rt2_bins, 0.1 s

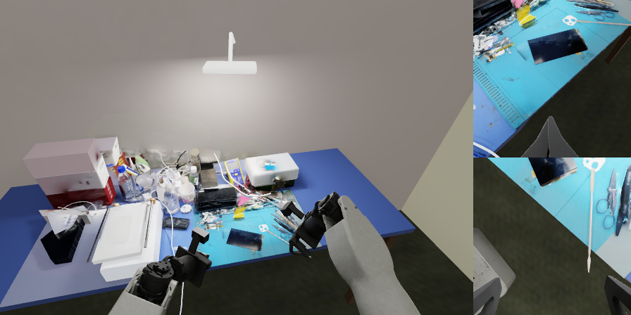R 607 -128 152, 20 28 -94, 80 -60 0, 89. L 545 162 149, 65 -40 -65, -52 -85 0, 0. Base. Camera 155 60 807, 81 2 -59, 2 -100 -1

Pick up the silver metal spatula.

0 128 128 128 128 128 128 2 128 128 128 128 128 128 255 132 128 128
